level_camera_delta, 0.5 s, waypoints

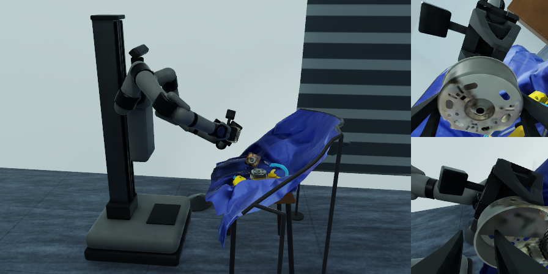R 98 626 1795, 1 30 95, 96 25 -9, 31. L 133 644 1813, -1 -30 -95, -58 78 -24, 77. Camera 830, 0 34 94, 100 0 0

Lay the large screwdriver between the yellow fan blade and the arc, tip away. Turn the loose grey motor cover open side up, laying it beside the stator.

R500500500500500500469 L500500500500500500483
